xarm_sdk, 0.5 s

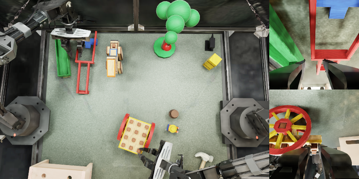R -118 -25 101, 23 67 -71, -95 32 -1, 13. L 280 261 67, -54 2 -84, -5 -100 1, 29. Camera 14 -3 861, 15 1 -99, 1 -100 0
right.set_servo_cartesian([-117.8, -25.4, 100.9, -179.1, 44.9, -108.0])
right.set_gripper_position(194)
left.set_servo_cartesian([280.3, 260.8, 66.8, 179.5, 32.5, -2.8])
left.set_gripper_position(421)

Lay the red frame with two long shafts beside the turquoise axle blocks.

right.set_servo_cartesian([-117.8, -25.4, 100.9, -179.0, 44.9, -107.8])
right.set_gripper_position(0)
left.set_servo_cartesian([283.1, 267.2, 61.3, 180.3, 32.8, -2.5])
left.set_gripper_position(441)
